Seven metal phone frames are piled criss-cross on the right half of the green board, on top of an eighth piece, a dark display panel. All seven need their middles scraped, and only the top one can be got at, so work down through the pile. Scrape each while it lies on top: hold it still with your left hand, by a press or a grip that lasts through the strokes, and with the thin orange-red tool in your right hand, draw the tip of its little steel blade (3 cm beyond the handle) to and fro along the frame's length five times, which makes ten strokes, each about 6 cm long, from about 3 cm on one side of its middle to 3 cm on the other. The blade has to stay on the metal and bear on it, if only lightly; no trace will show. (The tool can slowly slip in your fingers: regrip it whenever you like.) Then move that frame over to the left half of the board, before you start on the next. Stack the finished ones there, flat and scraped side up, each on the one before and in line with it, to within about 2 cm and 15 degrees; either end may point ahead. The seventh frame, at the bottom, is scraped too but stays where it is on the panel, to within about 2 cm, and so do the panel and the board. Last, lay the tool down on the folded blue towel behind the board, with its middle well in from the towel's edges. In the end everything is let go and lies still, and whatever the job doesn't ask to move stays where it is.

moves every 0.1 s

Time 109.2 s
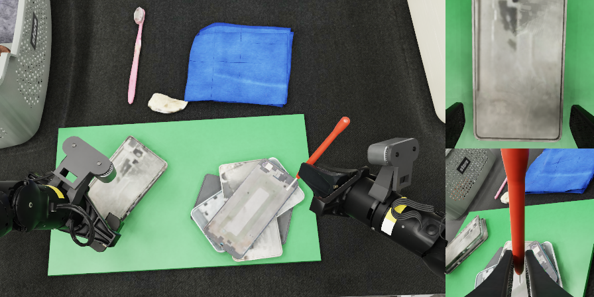C567 R523688322430537561568561542010 L444704312520594526581499441088

R490504508500486503491 L528475495
R491504508500486503491 L550481491500502500500
R491504507499486503491 L563489488501502500500
R491504506499487503491 L567493487
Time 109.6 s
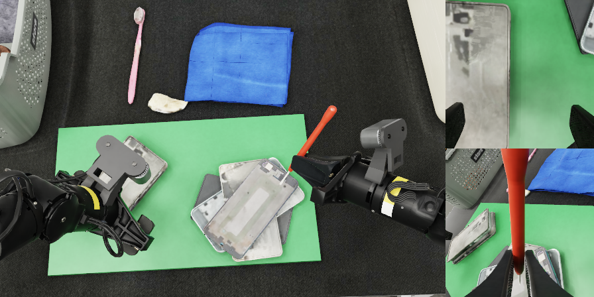C567 R520688325422535552561562550010 L457699309521594526579499439088

R491505506499487503491 L567498487500501501500
R492505506499487503491 L567500487
R493505507499487503491 L566502487499501501500
R493505506498487503491 L566503487
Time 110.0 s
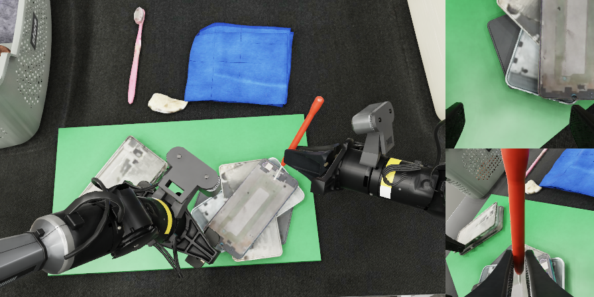C567 R517690328414533539551563559010 L483700304522594525578499437088

R494505505498489503490 L555503489
R495504503498490503491 L544502491
R498503500498494502491 L524500496
R500503499498497502491 L511499499
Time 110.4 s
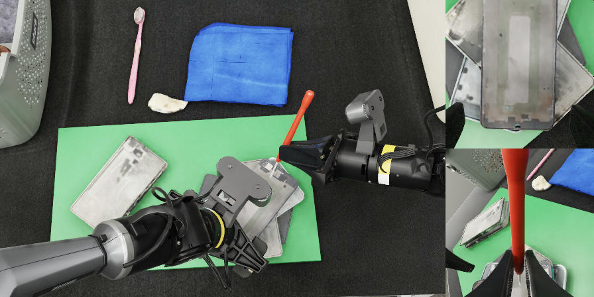C567 R515691330410532531544564563010 L496701302521594525578499437088

R500502498 L502498500
R501502499 L501498500
R501502499 L501498500
L501498500
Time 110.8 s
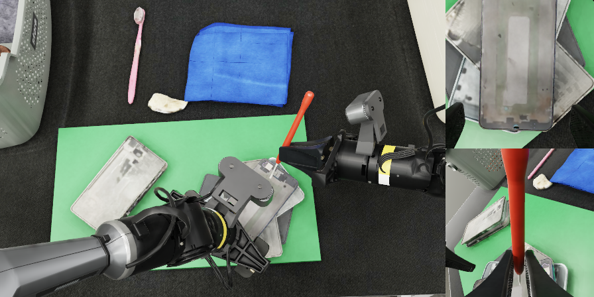C567 R515691330410531530543565563010 L496701302521595525578499437088

L501498501
hold
hold
hold
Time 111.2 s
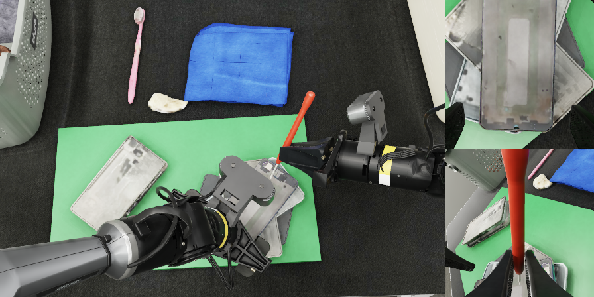C567 R516691330410531530543566562010 L496701302520595525578500437088

hold
R499503497 L499505500501501500500
R497506495 L499510500
R497506495 L499510499
R498506494 L500512498
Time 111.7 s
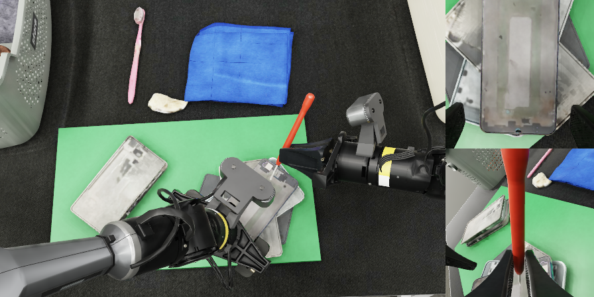C567 R516692329410531530543566562010 L496703302520595526578501437088

R497506492 L500511498
R496507492 L500512498
R496506492 L499511498
R497504494 L499511498
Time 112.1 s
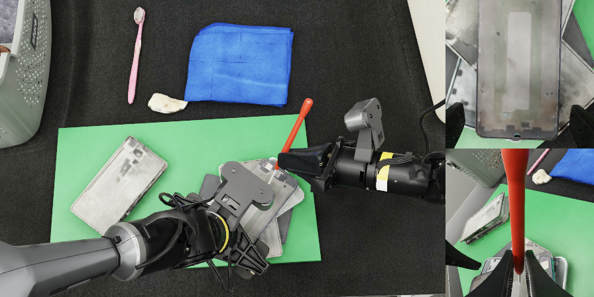C567 R515694328410531530543566562010 L496706302520595526578501437088

R498503495 L499510499
R498502496 L500508499
R498502495 L499505499
R498502495 L499503499
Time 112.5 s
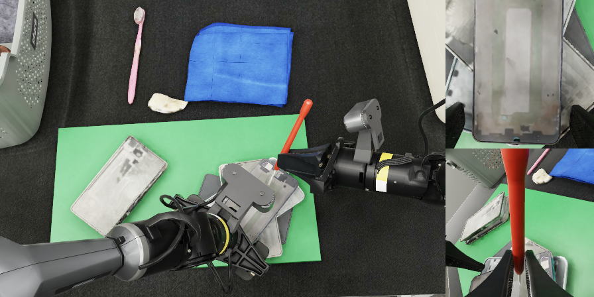C567 R515694328410531530543565562010 L496707302520594526577501437088

R498502496 L499503498
R499501497 L499503499
R499501498 L499503498
L499502499
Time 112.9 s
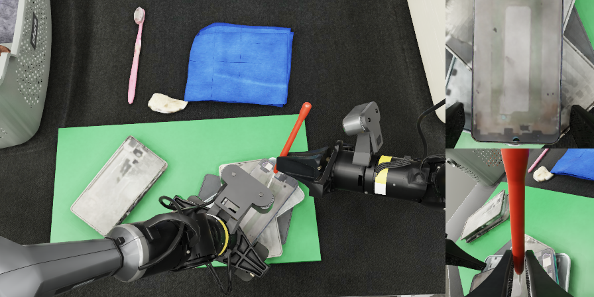C567 R515694327410531530543566562010 L496708302520594526577501437088

hold
hold
hold
hold
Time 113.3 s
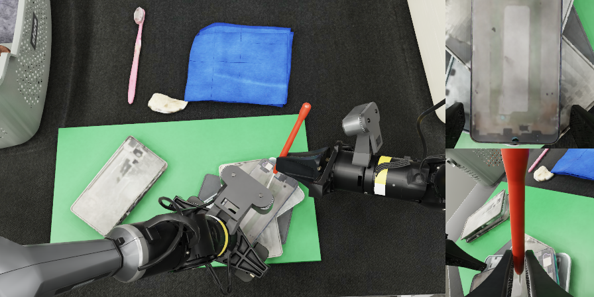C567 R514694327410531530543565562010 L496708302521594526577501436088

R500506499 L499500500499500501470
R499513499 L499500500499500501470
R499511499 L499500500500500501483
R499506500 L499500500500500501485
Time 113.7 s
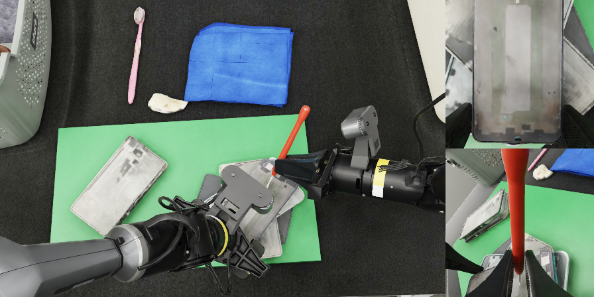C567 R514696327409529530542566562010 L496708302521594526577500436073

R500505499 L499500500500500501485
R501504499 L499500500500500501485
R501505499
R501505499
R501504499
R501504499
R501504499
R501504499
R501504499
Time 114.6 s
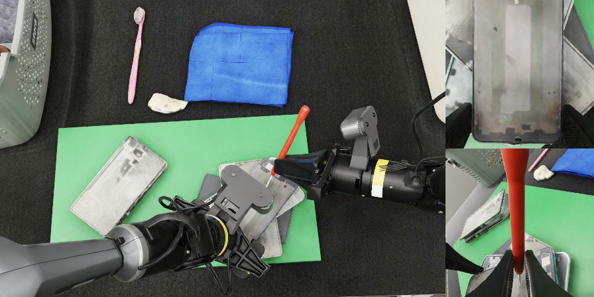C567 R514696327409529530542566563010 L496708302520594526577501436073

R501503499
R501503499
R501503500
R501503500
R501503500
R501503500
R501502500
hold
R491501489
R481500477
R481500476
R478499471
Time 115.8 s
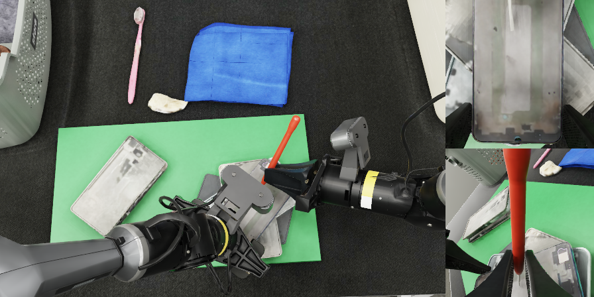C567 R509696322410529532543566562010 L496708302520594526577501436073

R475499468
R478500472
R497499494
R514499515
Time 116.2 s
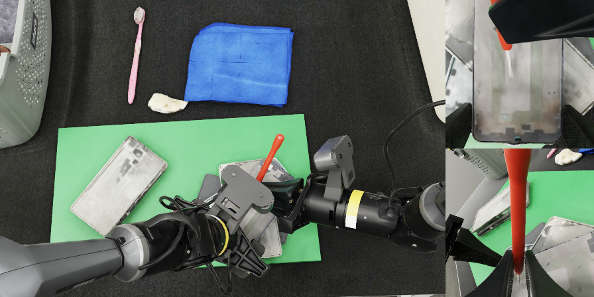C567 R505696316409529531542566562010 L496708302520594526577501436073

R517499518
R522499526
R525499533
R522499531
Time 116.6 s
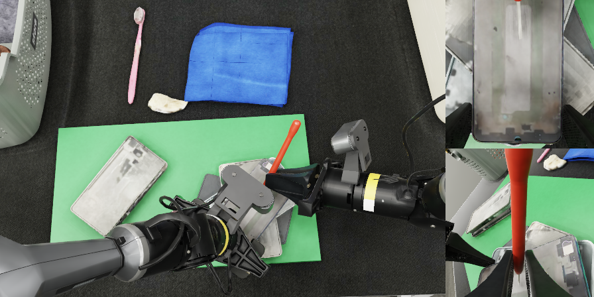C567 R511696322409530529541567562010 L496708302520594526577501436073

R504499509
R487499488
R485500485
R480499477
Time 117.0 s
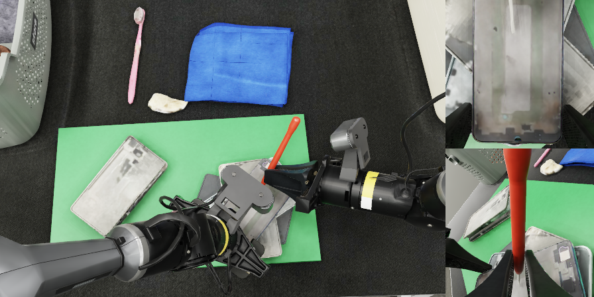C567 R509696322410529531543566562009 L496708302520594526577501437073

R476499470
R478500472
R496499494
R514499515
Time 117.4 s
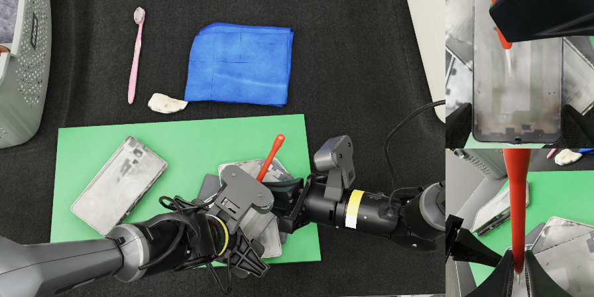C567 R504696316410529531543566562009 L496708302520595526577501437073

R517499518
R522500525
R525499532
R522499531
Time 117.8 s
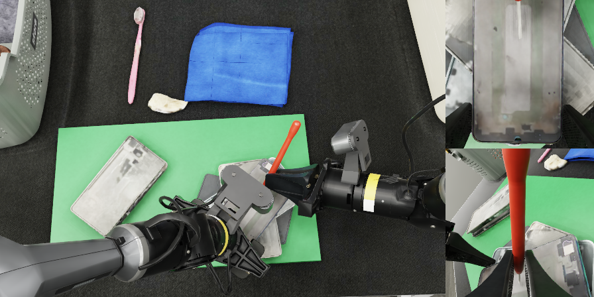C567 R511696322409529529541567562009 L496708302520595526577501437073

R504499509
R488500489
R485500485
R480499477
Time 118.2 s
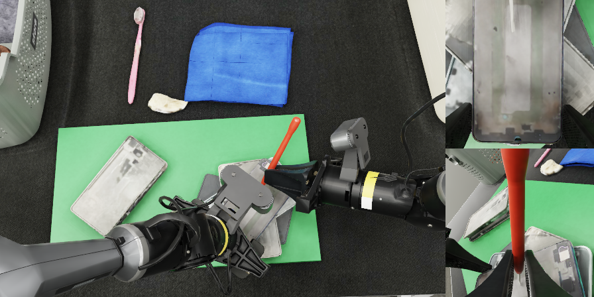C567 R509696322410529531543566562009 L496708302520595526577501437073

R475499470
R478500472
R497499494
R514499515
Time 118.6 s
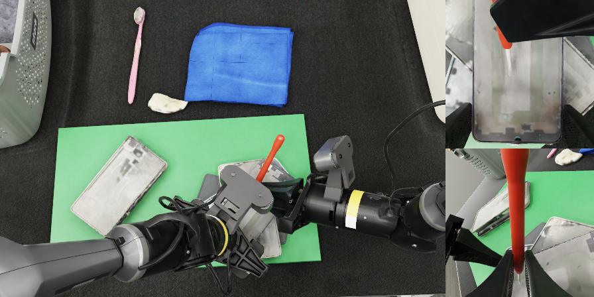C567 R505696316409529531542566562009 L496708302520595526577501437073

R517499518
R522500526
R525499533
R522499531
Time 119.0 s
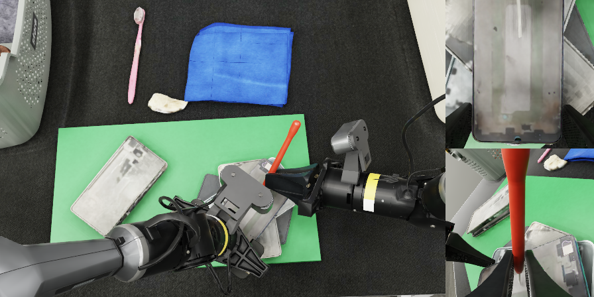C567 R511696322409529529541566562009 L496708302520595526577501437073

R504499509
R487500488
R485500485
R480500477
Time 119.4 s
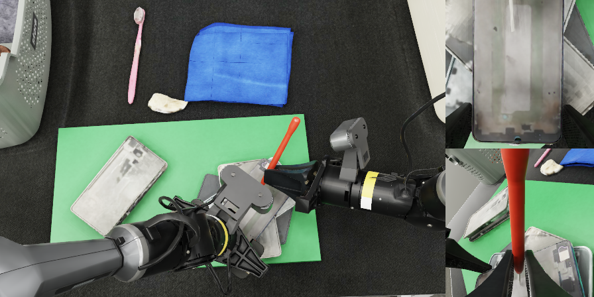C567 R509696322410529531543566562009 L496708302520595526578501437073

R476499470
R478500472
R497499493
R514499514
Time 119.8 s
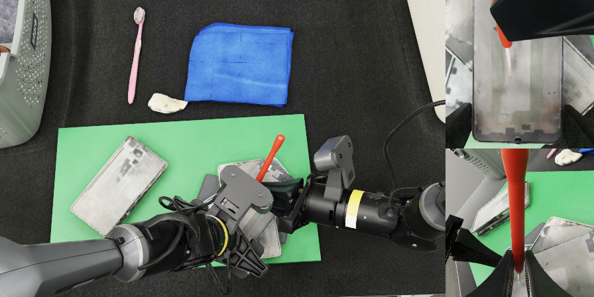C567 R505696316409529531542566562009 L496708302520595526578501437073

R517499518
R522500526
R525499533
R522499531
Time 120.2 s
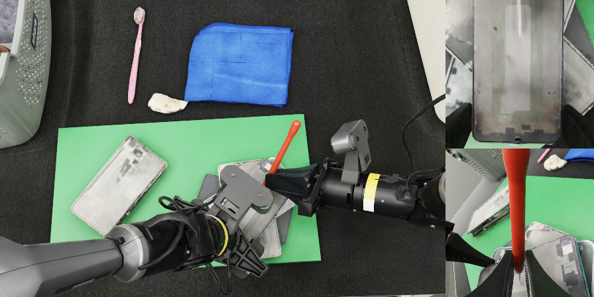C567 R511696322409529529541566562009 L496708302520595526578501437073

R504499509
R488500488
R485500485
R480499477
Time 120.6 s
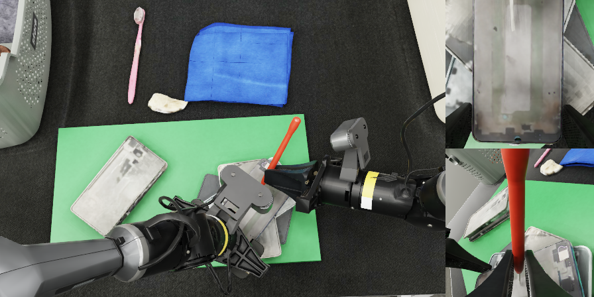C567 R509696322410529531543566562009 L496708302520595526578501437073

R475500470
R478500472
R496499493
R511499511
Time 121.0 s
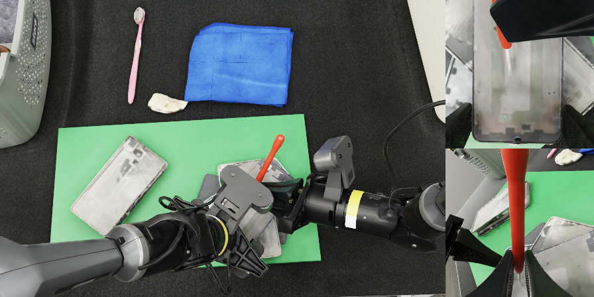C567 R504696316409529531542566562009 L496708302520595526578501437073

R517499518
R514500515
R512500517
R511499518
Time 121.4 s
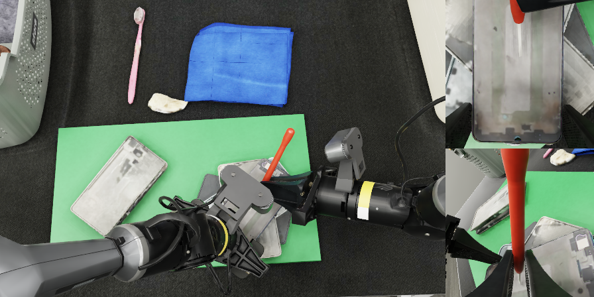C567 R508696319409529528541567562009 L496708302520595526578501437073

R512499519
R511499519
R510499517
R509499516
